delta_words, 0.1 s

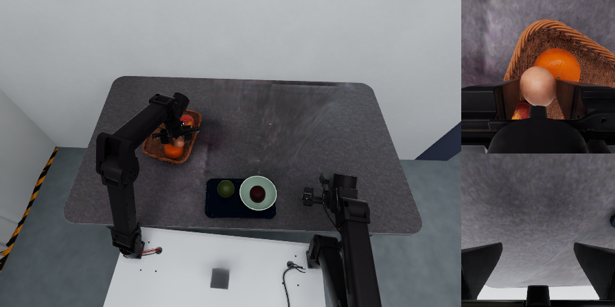R 331 828 340, 8 86 51, -99 0 15, 88. L -193 836 572, -1 99 12, -98 1 -19, 41. Camera 946, 1 85 53, 100 -1 0

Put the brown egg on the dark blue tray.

R right 0 open 1 L right 22 down 1 near 27 tipaway 1 cw 5 tipright 1 close 10
